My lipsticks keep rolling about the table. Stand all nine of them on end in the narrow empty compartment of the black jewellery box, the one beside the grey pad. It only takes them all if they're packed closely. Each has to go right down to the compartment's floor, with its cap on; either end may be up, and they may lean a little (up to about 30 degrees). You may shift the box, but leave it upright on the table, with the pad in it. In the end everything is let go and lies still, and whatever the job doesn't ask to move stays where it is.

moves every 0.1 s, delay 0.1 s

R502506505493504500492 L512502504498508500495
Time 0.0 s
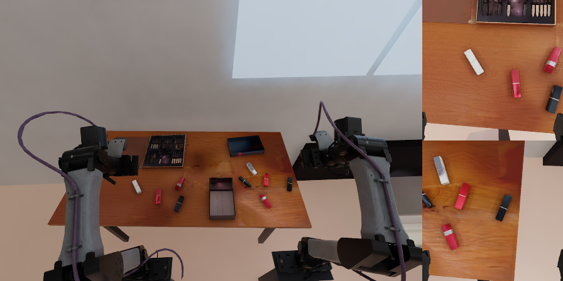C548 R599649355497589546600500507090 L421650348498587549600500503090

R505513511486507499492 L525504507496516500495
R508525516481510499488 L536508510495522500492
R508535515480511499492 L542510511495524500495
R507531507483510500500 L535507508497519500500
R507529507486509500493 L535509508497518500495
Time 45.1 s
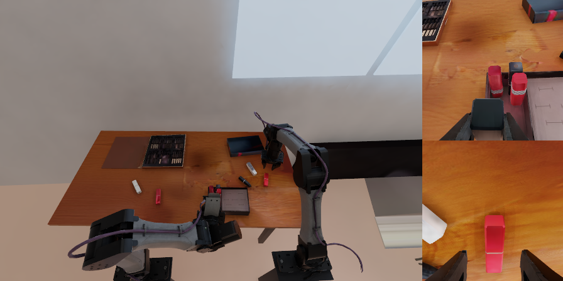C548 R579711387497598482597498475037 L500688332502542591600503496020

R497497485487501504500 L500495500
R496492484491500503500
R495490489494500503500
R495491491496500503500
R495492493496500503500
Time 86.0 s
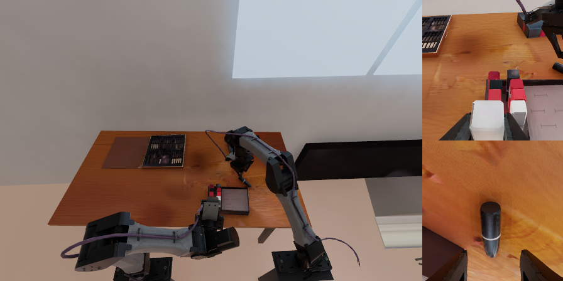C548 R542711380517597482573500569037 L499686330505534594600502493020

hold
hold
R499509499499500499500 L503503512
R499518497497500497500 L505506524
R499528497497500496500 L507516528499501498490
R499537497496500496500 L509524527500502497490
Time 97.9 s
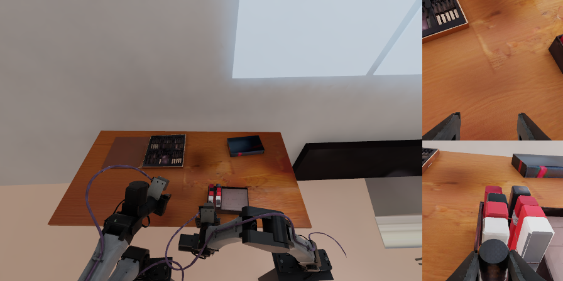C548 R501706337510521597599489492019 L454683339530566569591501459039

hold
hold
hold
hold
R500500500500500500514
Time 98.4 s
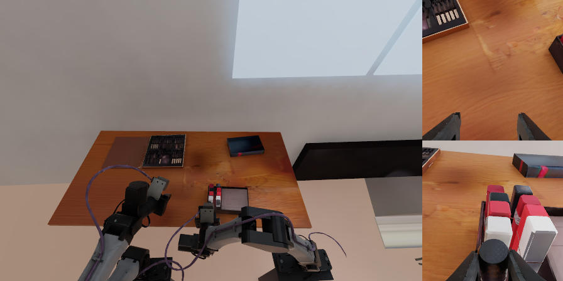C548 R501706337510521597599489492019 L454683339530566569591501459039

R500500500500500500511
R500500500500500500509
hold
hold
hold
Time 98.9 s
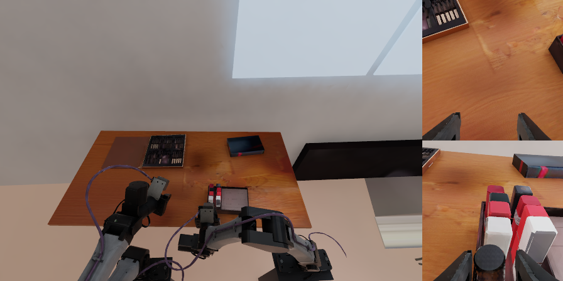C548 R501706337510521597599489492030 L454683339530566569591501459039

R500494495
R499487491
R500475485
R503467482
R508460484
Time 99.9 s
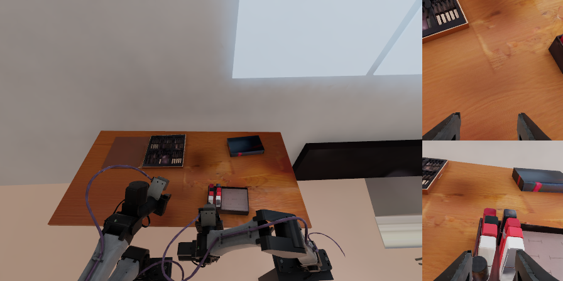C548 R505689329502525597599487501030 L454683339530566569591501459039

R495486500484479506506
R495490501483478504506
R495490500482476503506
R495488498482475503500
R494491496482474502500
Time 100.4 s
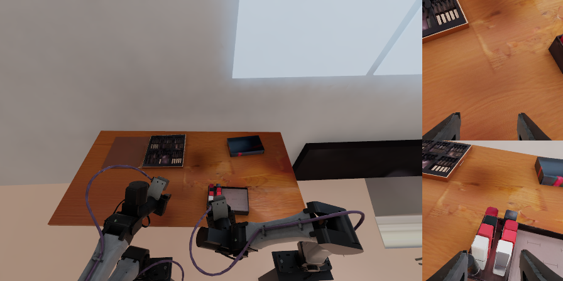C548 R508683331481541589597493524037 L454683339530566569591501459039

R493495495482473501500
R492501494487479500500
R491503492491484501500
R492504491494489502500
R494503493495493503500
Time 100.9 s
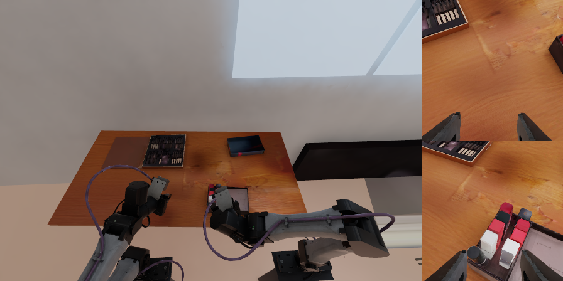C548 R507682331466553578590495543037 L454683339530566569591501459039

R495499495496495504500
R496497496497496505500
R497497497498497504500
R498497498499499503500
R498498500
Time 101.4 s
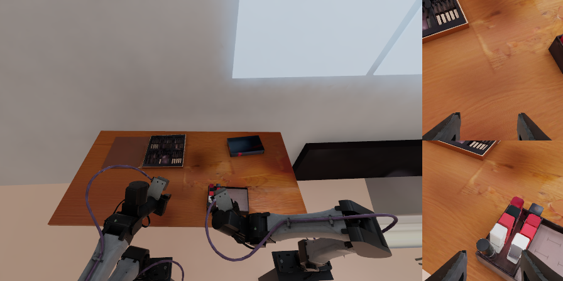C548 R506682330461554575588499547037 L454683339530566569591501459039

hold
hold
hold
hold
hold
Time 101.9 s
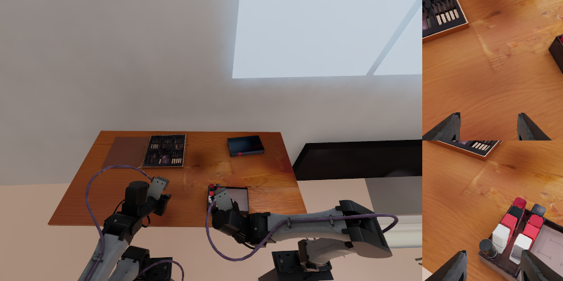C548 R506682330461554574588499547037 L454683339530566569591501459039

hold
hold
hold
hold
hold
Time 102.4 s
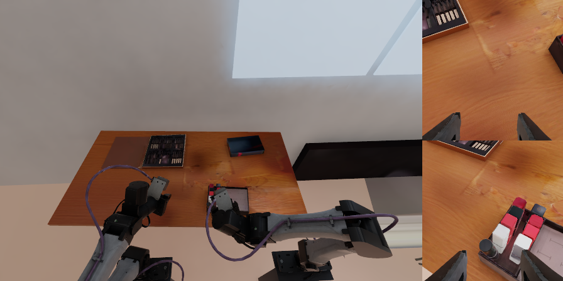C548 R506682330461554574588499547037 L454683339530566569591501459039

hold
hold
hold
hold
hold
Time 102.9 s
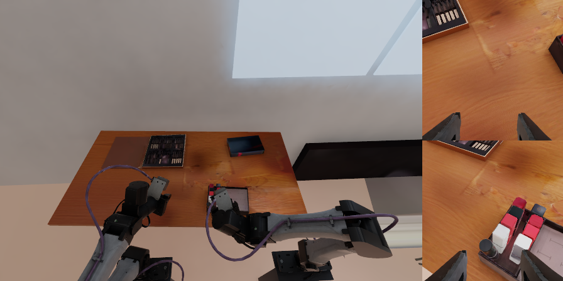C548 R506682330461554574588499547037 L454683339530566569591501459039

done
